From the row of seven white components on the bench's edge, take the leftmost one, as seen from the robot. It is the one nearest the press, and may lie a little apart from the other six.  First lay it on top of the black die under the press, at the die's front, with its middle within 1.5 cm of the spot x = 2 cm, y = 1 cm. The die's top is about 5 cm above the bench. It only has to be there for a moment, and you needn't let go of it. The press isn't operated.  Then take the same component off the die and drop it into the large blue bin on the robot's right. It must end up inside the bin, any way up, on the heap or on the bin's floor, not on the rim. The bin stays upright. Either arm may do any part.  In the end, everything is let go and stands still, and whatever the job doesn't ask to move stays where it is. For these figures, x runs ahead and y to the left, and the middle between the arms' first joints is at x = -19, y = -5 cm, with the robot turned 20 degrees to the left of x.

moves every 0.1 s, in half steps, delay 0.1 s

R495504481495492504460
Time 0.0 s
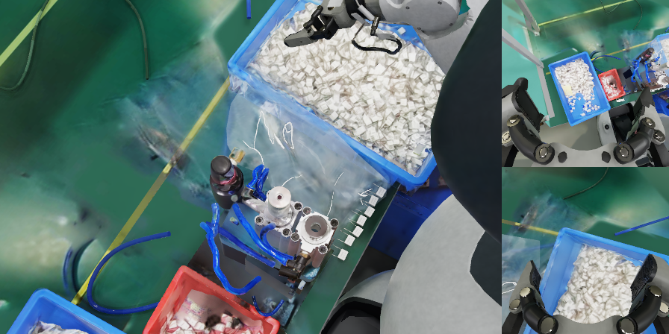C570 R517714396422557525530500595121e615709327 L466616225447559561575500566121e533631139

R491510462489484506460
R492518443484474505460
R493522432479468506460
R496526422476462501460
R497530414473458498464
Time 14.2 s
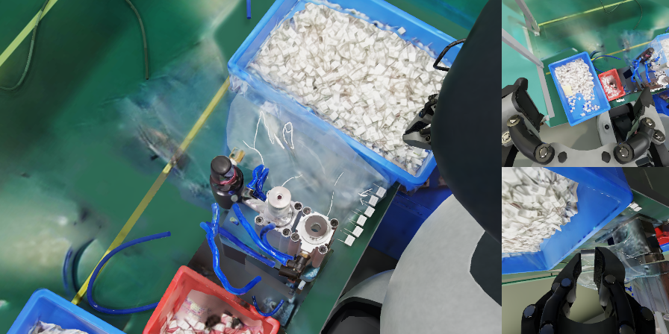C570 R568737349447584487500485401016e669649335 L466616225447559561575500566121e533631139

R485514559509496495500e484542522
R486510541e489542509
R483502531502500503500
R491500515
R495500504
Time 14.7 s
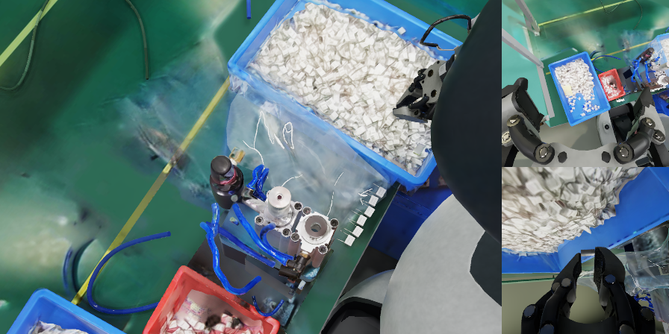C570 R565740361449586492500491400016e666656339 L466616225447559561575500566121e533631139

R496500498
hold
hold
hold
R499498498500500500525
R499500498500500500525
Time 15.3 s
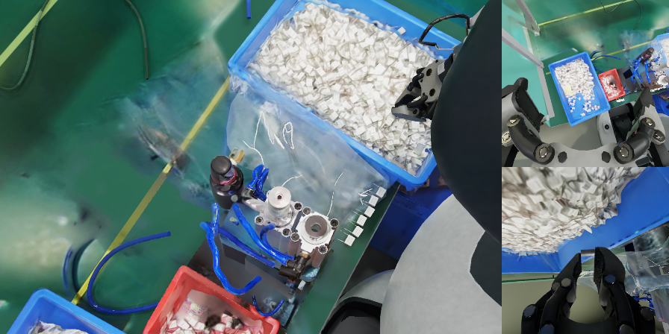C570 R565740361449586492500491400020e666656340 L466616225447559561575500566121e533631139

R499500498500498500516
hold
hold
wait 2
R501492502499500506500
R502484503499500508500
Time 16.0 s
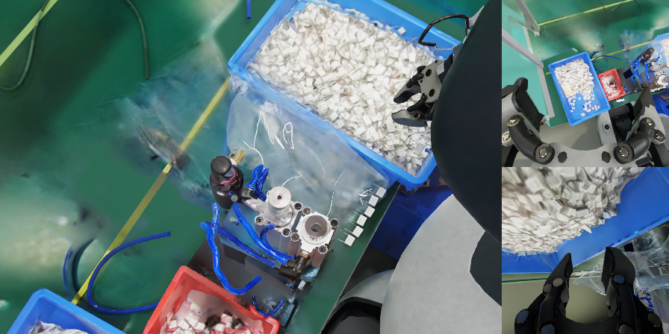C570 R565739361449585491502490400039e666656339 L466616225447559561575500566121e533631139

R509478508497502510500
R507472509497502512500
R509470511498504514500e512514450
R510470510497504515500e511518449
R506474511497504512500
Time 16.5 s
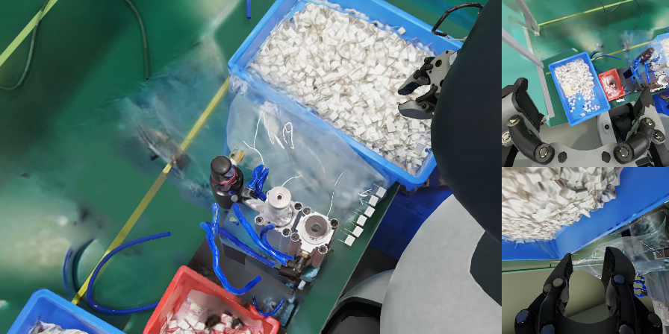C570 R566732362439579489503488401039e669656332 L466616225447559561575500566121e533631139

R506482511499502508500
R504490505
R504498502
Re501506492
hold
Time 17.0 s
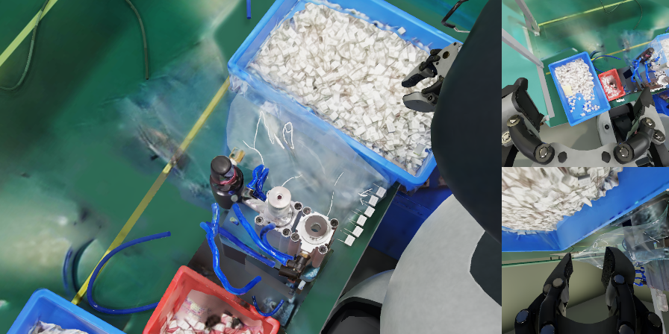C570 R566729363435575489503488401039e669657328 L466616225447559561575500566121e533631139

hold
hold
hold
hold
hold
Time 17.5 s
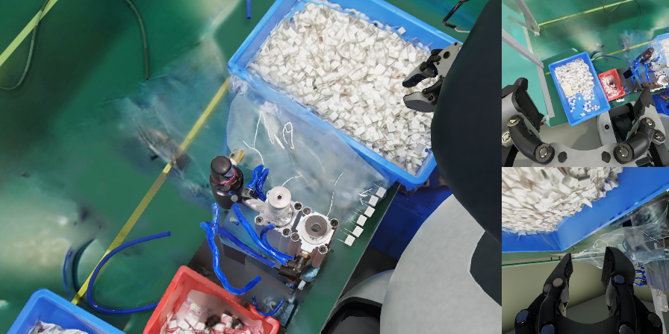C570 R566729363435575489503488401039e669658327 L466616225447559561575500566121e533631139

hold
hold
hold
hold
hold
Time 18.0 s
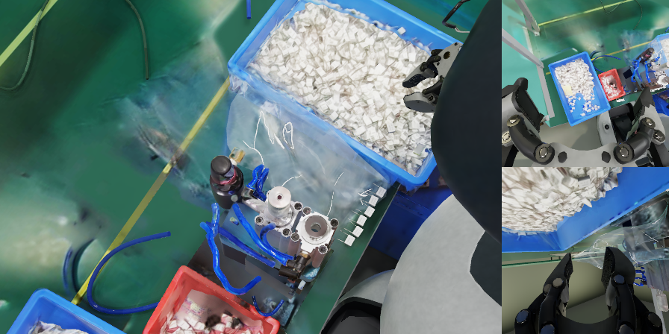C570 R566729363435575489503488401039e669658327 L466616225447559561575500566121e533631139

hold
hold
hold
hold
hold
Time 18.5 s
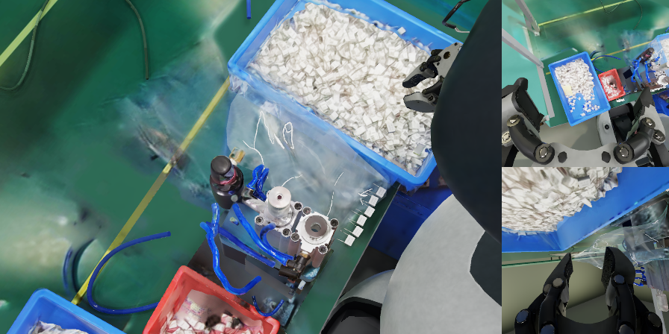C570 R566729363435575489503488401039e669658327 L466616225447559561575500566121e533631139

done
